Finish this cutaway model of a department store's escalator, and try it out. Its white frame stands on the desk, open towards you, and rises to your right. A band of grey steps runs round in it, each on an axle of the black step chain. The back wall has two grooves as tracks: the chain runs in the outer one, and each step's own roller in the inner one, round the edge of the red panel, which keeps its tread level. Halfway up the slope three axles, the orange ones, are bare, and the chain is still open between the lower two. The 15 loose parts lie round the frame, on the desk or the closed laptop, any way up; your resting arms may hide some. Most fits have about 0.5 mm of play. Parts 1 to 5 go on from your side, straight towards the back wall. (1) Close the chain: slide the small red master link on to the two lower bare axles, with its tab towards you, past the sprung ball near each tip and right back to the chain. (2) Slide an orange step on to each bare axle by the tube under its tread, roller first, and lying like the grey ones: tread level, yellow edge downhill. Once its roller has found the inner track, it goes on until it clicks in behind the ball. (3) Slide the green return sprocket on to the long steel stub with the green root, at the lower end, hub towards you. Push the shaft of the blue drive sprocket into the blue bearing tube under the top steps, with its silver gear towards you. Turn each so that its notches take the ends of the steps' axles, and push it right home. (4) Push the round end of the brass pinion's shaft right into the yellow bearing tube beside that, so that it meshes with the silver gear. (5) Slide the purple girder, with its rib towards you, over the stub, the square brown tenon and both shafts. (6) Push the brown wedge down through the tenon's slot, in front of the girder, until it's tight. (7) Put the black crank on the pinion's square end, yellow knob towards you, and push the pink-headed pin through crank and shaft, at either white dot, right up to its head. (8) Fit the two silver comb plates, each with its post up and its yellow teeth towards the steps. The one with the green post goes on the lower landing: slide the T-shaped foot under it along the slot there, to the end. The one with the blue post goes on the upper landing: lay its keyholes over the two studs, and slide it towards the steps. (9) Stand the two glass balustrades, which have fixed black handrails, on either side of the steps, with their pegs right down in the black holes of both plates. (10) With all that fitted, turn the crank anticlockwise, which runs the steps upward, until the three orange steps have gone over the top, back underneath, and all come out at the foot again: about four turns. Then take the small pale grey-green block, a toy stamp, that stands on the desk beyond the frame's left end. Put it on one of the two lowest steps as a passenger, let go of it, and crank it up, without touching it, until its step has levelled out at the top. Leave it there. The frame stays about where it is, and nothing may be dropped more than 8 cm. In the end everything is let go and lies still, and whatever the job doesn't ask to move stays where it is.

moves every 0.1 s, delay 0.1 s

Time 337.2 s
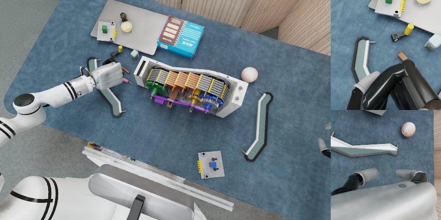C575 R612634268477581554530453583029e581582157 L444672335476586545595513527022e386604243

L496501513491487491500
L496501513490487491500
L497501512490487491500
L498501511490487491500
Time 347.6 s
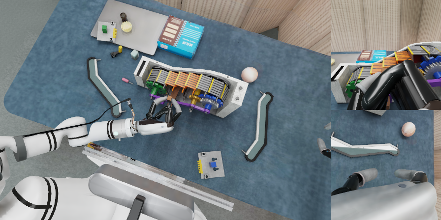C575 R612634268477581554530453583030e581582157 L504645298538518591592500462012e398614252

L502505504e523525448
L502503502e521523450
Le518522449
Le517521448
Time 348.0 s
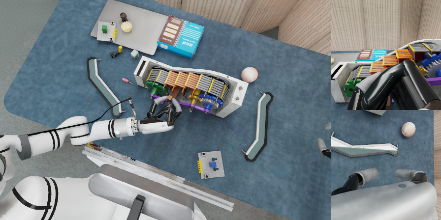C575 R612634268477581554530453583030e581582157 L504647298538517591592500462012e400615253

Le517521448
Le517521448
Le517521448
Le517520448
L500502500
L500504500500501501492
L500505500e502497513
L500506500e503496515
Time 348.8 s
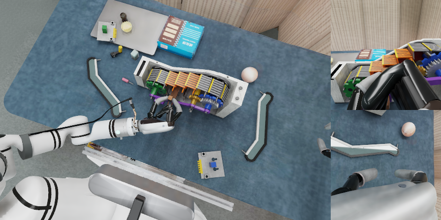C575 R612634268477581554530453583030e581582157 L505647298538517591592501461012e400615254

L500507500
L500505500
L500504500
L500503500e503496513
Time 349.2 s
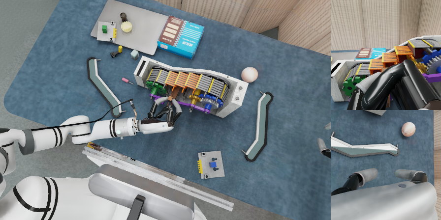C575 R612634268477581554530453583030e581582157 L505650299538517591592501461012e401614258

L500503500e504495516
L499504500
L499504500
L499504500
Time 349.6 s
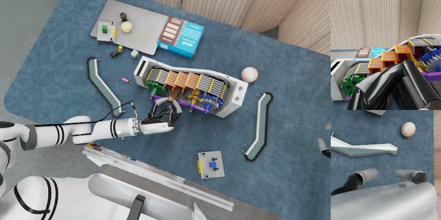C575 R612634268477581554530453583030e581582157 L505651299538517591592501461012e403613261

L500503500e503498507
Le502497507
hold
hold
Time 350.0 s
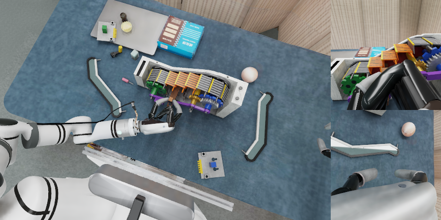C575 R612634268477581554530453583030e581582157 L505651299538517591592500461012e403613262

hold
L499502501
L499503500
L500505500
L501508500
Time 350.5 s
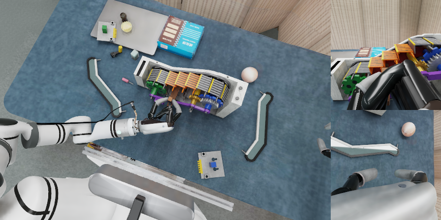C575 R612634268477581554530453583030e581582157 L505651299538517591592500461012e404613263

L501509500
L500511500e506501506
L500500500500500500492
hold
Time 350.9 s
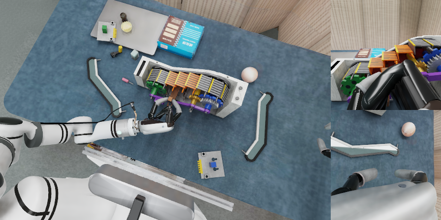C575 R612634268477581554530453583030e581582157 L505651299539515591592498461012e405614263

hold
hold
L500502499500500502492
L500503499499500503492
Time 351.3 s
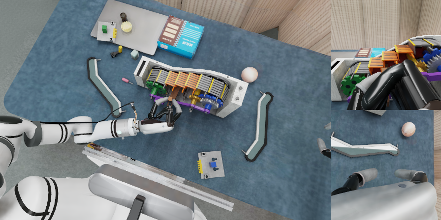C575 R612634268477581554530453583030e581582157 L505651299539516591592500461012e405613264

L499503499
L499503499
L500503499
L500503499
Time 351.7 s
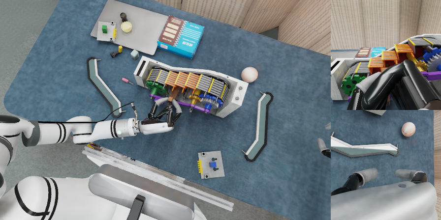C575 R612634268477581554530453583030e581582157 L505651299538517591592500461012e404613264

L500503499
L500503499
L500503499
L500503499
L500501499
L500498500500500500492
L500499500502500500492
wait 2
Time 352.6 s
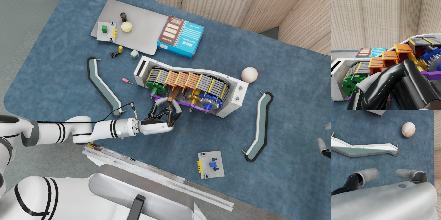C575 R612634268477581554530453583030e581582157 L505651299538516591592501461012e404613264

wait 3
L501500500
L500501500
L500502500
L500503500
